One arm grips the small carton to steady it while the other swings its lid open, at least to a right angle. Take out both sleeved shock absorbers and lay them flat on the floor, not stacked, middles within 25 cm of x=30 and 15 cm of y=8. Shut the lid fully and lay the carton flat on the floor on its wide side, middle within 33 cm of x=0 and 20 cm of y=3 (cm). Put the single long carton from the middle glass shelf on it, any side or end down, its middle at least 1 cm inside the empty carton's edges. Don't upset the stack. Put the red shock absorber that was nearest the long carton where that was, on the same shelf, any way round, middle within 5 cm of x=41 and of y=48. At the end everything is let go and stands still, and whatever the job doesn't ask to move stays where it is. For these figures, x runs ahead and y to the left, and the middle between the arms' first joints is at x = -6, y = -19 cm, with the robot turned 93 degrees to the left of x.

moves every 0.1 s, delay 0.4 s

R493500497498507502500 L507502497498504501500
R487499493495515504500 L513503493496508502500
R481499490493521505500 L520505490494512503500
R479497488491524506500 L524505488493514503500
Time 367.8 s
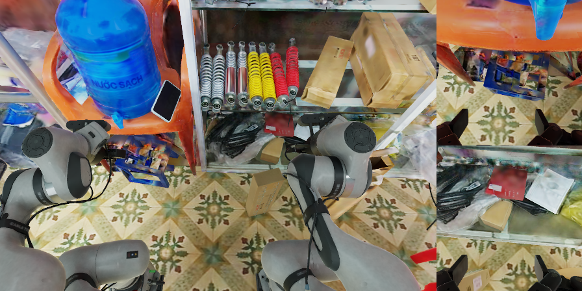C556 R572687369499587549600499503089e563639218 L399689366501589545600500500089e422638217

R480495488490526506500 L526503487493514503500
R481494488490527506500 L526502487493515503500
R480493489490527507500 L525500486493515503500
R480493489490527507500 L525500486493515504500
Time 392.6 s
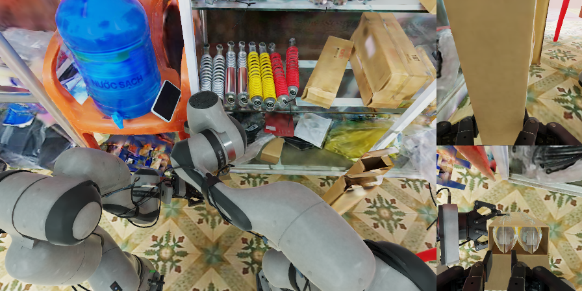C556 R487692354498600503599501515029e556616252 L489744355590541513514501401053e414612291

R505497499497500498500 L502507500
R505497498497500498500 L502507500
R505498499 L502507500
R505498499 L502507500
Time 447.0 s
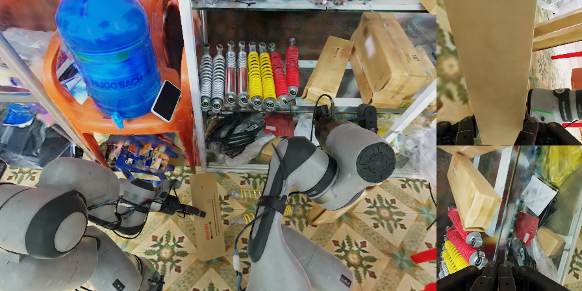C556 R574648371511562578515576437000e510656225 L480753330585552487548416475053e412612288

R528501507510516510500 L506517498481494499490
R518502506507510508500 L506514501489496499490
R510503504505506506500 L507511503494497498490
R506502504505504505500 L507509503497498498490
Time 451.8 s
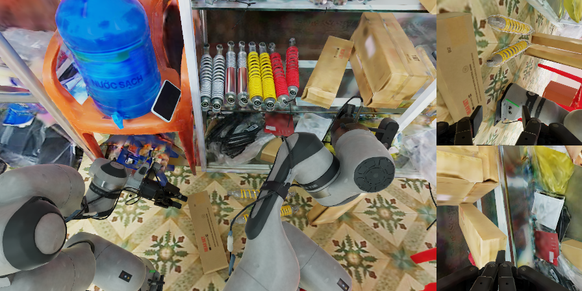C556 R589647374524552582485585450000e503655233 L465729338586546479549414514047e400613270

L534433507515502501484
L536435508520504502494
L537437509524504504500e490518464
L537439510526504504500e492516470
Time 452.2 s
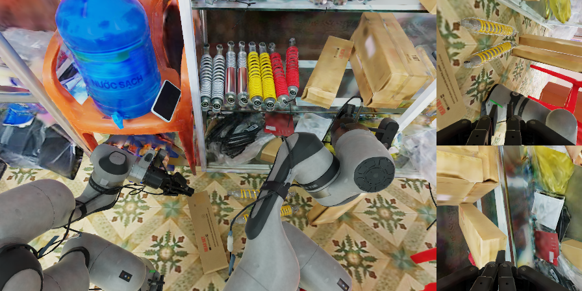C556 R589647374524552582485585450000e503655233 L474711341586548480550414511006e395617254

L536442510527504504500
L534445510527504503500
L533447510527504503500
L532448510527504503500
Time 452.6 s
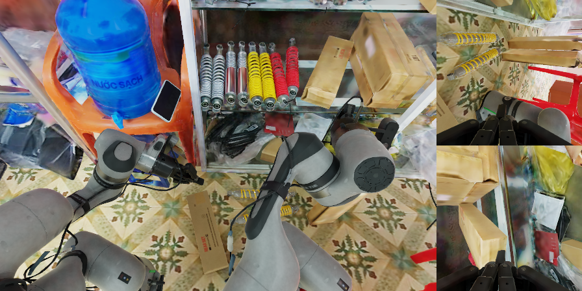C556 R589647374524552582485585450000e503655233 L486695344582555486554416489000e394620246

L531449511528505504500
L530450512528505504500
L530450514529505505500
L532449516529505505500
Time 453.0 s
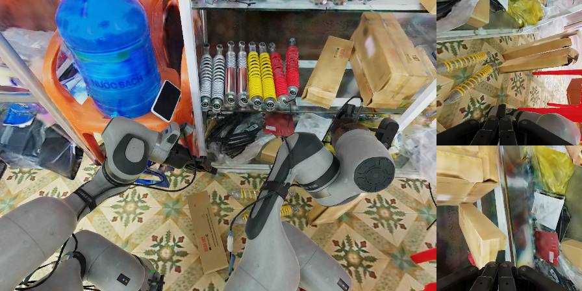C556 R589647374524552582485585450000e503655233 L497681347579561496556425465000e394622242

L534451521529506505500
L535453525528506505500
L536458531528506506500
L537461536528506506500
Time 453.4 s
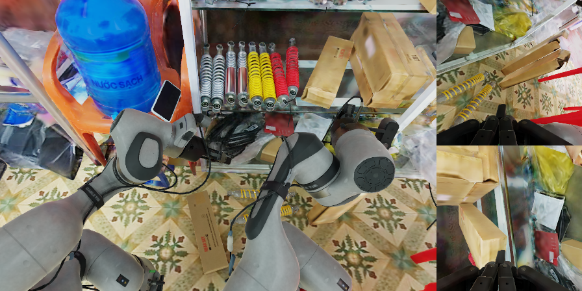C556 R589647374524552582485585450000e503655233 L508667349576564509557441443000e396622242

L535467539523504505500
L533470542519503503500
L525476538513502502500
L523479541512501502500
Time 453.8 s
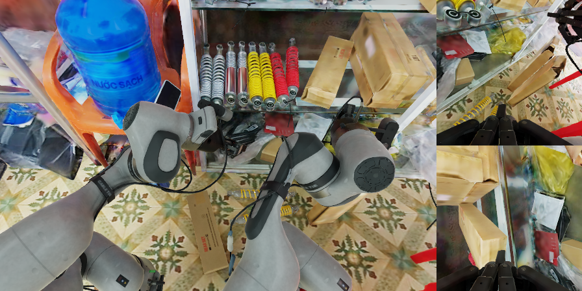C556 R589647374524552582485585450000e503655233 L520656355574564522555462425000e400619246

L522480543511501502500
L519480541511500502500
L521481543510500502500
L522482546510500502500
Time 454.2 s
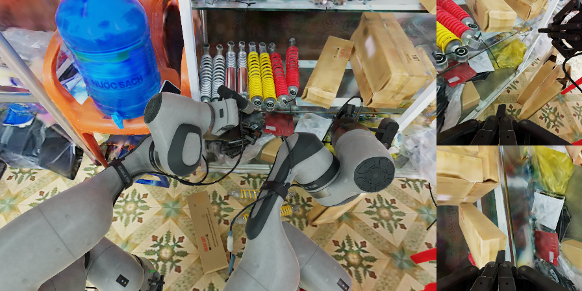C556 R589647374524552582485585450000e503655233 L530651363573563528553475419000e407615254

L523482549510500502500
L516483541509500501500
L517483542509500501500
L518482543509500501500
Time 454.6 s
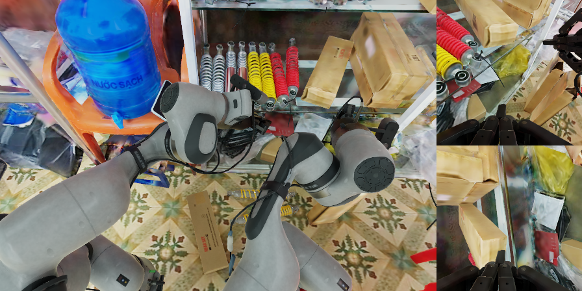C556 R589647374524552582485585450000e503655233 L538649372572562531551482416000e413612264

L520481545510500501500
L517481540509500500500
L515482538508499500500
L512482534507499500500
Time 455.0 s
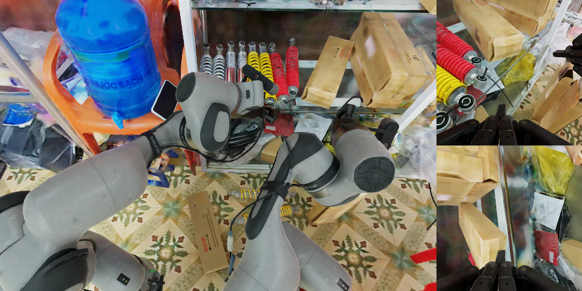C556 R589647374524552582485585450000e503655233 L545649382572561534550488414000e420611273

L509481531507499500500
L505481527506499500500
L503481524506499500500
L501482521505498500500
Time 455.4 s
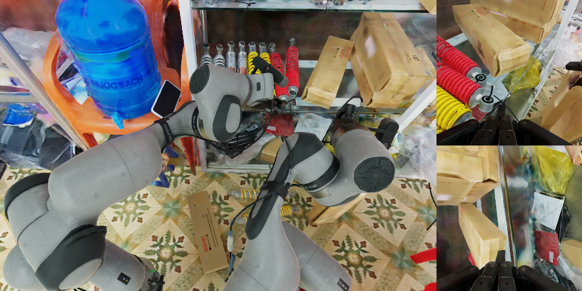C556 R588647374524552582485585450000e503655233 L552648391571560536549493413000e425612282

L500482519505498500500
L499482518505498499500
L497483516504497499500
L497483516504497499500
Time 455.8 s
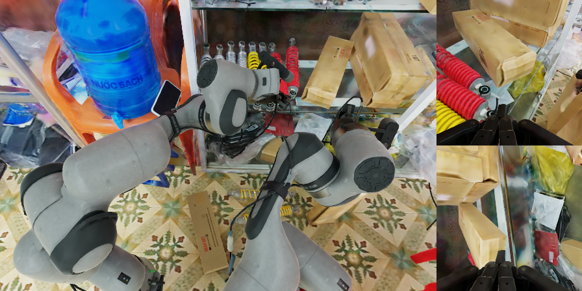C556 R588647374524552582485585450000e503655233 L555648396572559537548496412000e428613287

L497483516504498500500
L497483515504498500500
L495483514503497499500
L493484512503497499500
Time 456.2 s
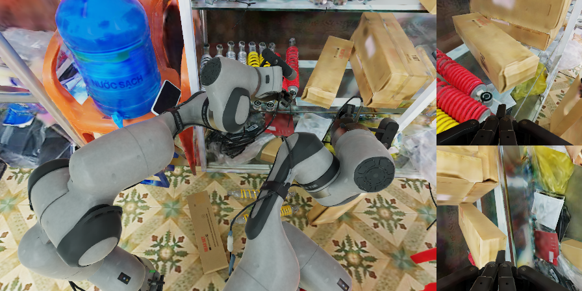C556 R588647374524552582485585450000e503655233 L557647398572559537548498412000e429613290

L492484510502497499500
L492484509502497499500
L491483509502497499500
L491484508502497499500
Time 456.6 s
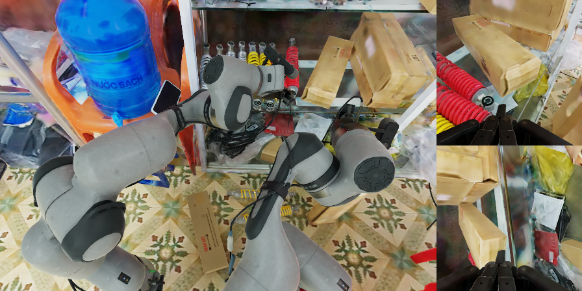C556 R588647374524552582485585450000e503655233 L559647399572559538547499412000e430614291

L491484508502497500500
L491484508502497500500
L491484508502497500500
L491484508502497499500
L491485508502497499500
L492487507502498500500
L493489505
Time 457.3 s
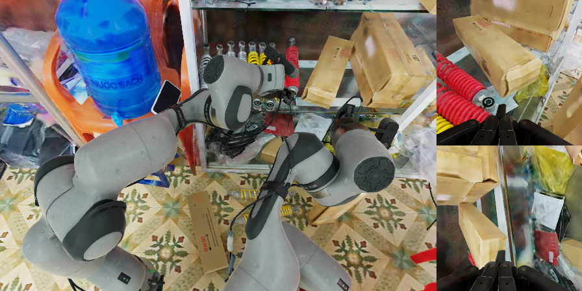C556 R588647374524552582485585450000e503655233 L559647400572558538547499412000e430614292

L493490504
L493491504
L493491504
L493491504
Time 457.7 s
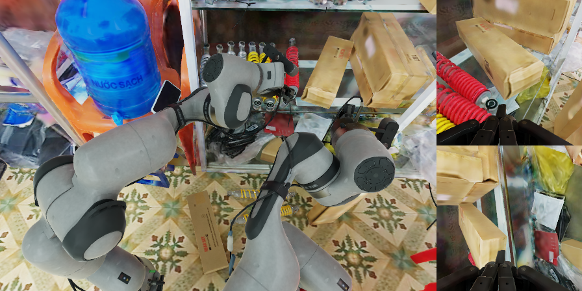C556 R588647374524552582485585450000e503655233 L558645401572558539548499412000e430614292

L493491504
L493491504
L493491504
L494492503
L495494500
L497497498
L497498497
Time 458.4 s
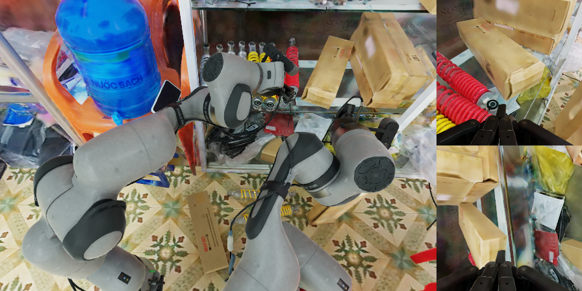C556 R588647374524552582485585450000e503655233 L558645402571558540549500413000e430614292

L497499497
L497499497
L497499497
R513504504500497500500 L508504506
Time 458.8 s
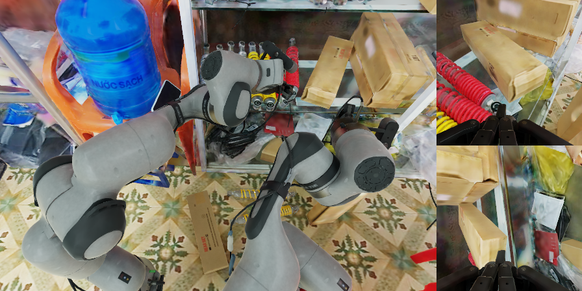C556 R588647374524552582485585450000e504654233 L557643402571557540549500413000e430614293

R525508509500494500500 L519510514500499500500
R528508509501494500500 L522511516
R537510513502492500500 L530514523
R540510517503491499500 L536515527500499498500
R531508516502492499500 L532510522
R532509519502491500500 L533511524
R534509520503490500500 L532511526
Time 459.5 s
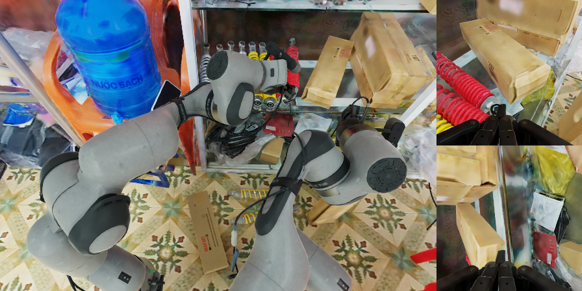C556 R595650375520553582488585448000e508649234 L561646405570559541550501413000e433615297

R528507518503492499500 L525507521
R531509519502492499500 L524507519
R532510521502491499500 L524506515
R525507525502493499500 L525504506
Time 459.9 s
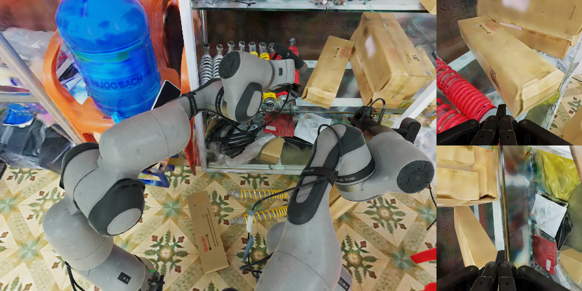C556 R605653378513552584492585449000e517638237 L568651412570559541551500414000e437619305

R518505530502496499500 L526502498
R510503533 L526500493
R505501534 L525499490
R504500535 L526499488
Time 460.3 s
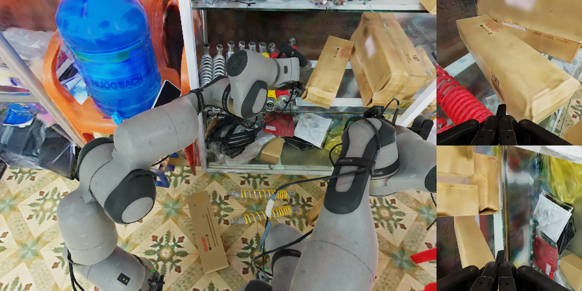C556 R614655382506551586495586450000e528629240 L573654417570558541551499414000e441623311

R504500537 L529500485
R504501539 L531501483
R504502540 L532502482
R499503531 L532503482
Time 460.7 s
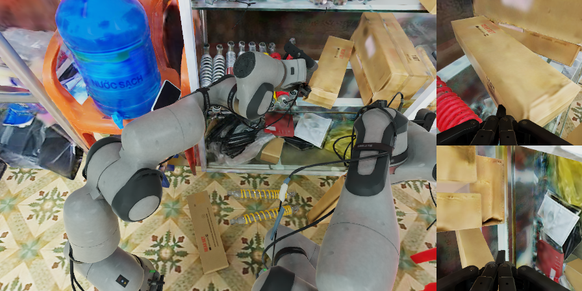C556 R617656390504550586496587450000e537622245 L577654416570558542551500414000e444625312

R494502523 L532504482
R493501514 L526503485
R494500507 L521503488
R491499506 L518503489
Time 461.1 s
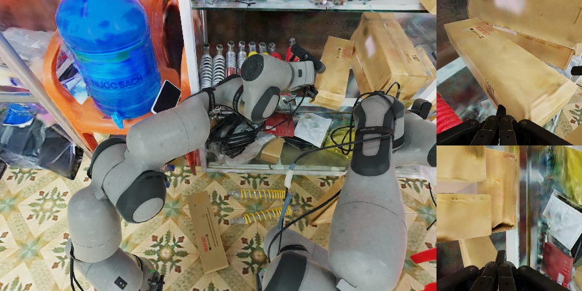C556 R618656399504550586496587450000e542618250 L582653413570558542552500414000e446626312

R488500506 L518503489
R484500507 L520503487
R482500508 L522504485
R481501507 L523504484
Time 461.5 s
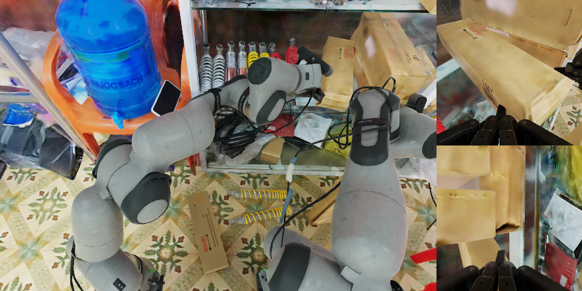C556 R617656402504550586496586450000e543617253 L586654411570558542552500414000e448627312

R481501506 L523504484
R476502507 L524504482
R472502508 L526504480
R471503507 L526504481
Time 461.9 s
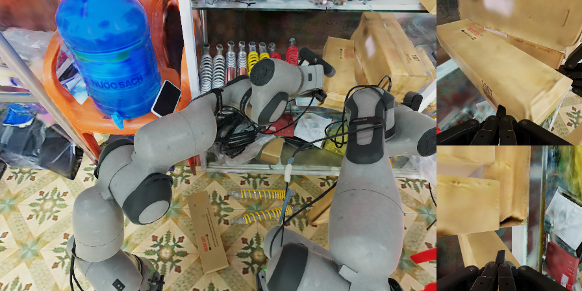C556 R615656404504550586498587450000e543617253 L587654410570558543552500415000e449627312

R471503507 L525504481
R470502504 L524503478
R469501501 L523502475500503499500
R467500496 L522501471500503499500
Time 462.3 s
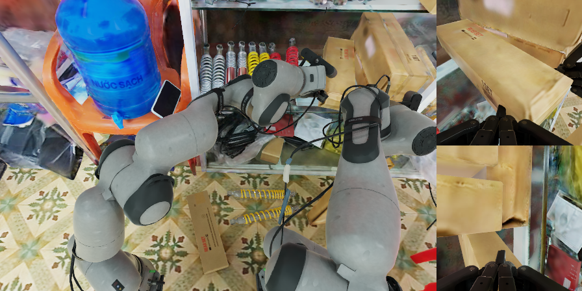C556 R616655404507550587498587450000e543617254 L588654410569558544553501415000e450627311

R466500492 L521501467500503499500
R464500487 L519501461500503499500
R463500482500497501500 L517501456500504499500
R461501479500497501500 L515501453499504499500
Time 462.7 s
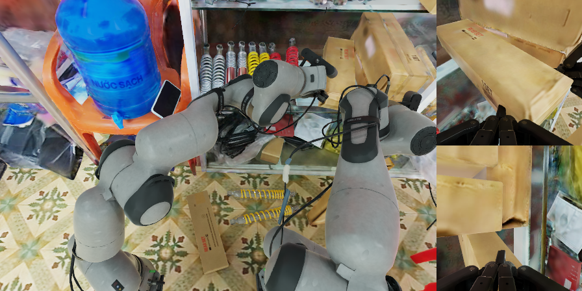C556 R616655404507550586497587450000e542617253 L588654410569558544553501416000e450627311

R458502478499496501500 L513501451499504499500
R457503477499495501500 L511501451500504499500
R455504477499495501500 L510501451500503499500
R454504477498494502500 L509501451500503499500
